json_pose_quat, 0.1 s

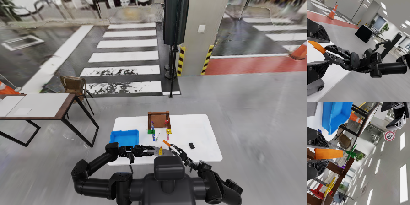R 359 -85 225, 66 74 11, 62 -62 49, 22. L 290 76 315, 6 -96 -26, -63 17 -76, 36. Camera -84 47 1376, 65 1 -76, -2 -100 -3
{"right": {"position": [0.359, -0.085, 0.225], "rotation": [0.124, -0.519, -0.417, -0.736], "gripper": 0.022}, "left": {"position": [0.290, 0.076, 0.315], "rotation": [0.179, 0.284, -0.742, 0.580], "gripper": 0.036}}

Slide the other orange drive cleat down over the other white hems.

{"right": {"position": [0.344, -0.055, 0.239], "rotation": [0.134, -0.485, -0.450, -0.738], "gripper": 0.000}, "left": {"position": [0.305, 0.065, 0.315], "rotation": [0.211, 0.271, -0.763, 0.547], "gripper": 0.037}}
